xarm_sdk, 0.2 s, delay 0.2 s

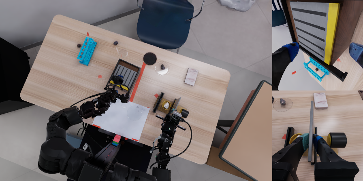R 323 -245 133, 84 -10 -54, -11 -99 1, 5. L 360 91 119, 67 -6 -74, -74 8 -67, 93. Camera 216 -62 1137, 14 5 -99, 33 -94 0
right.set_servo_cartesian([322.6, -245.0, 132.7, 178.9, -57.6, -5.2])
right.set_gripper_position(44)
left.set_servo_cartesian([360.0, 90.8, 118.7, -137.8, 0.5, -95.8])
left.set_gripper_position(838)

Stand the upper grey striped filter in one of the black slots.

right.set_servo_cartesian([318.8, -243.4, 137.7, 179.0, -55.3, -5.3])
right.set_gripper_position(0)
left.set_servo_cartesian([359.9, 91.0, 118.4, -137.8, 0.5, -95.8])
left.set_gripper_position(842)
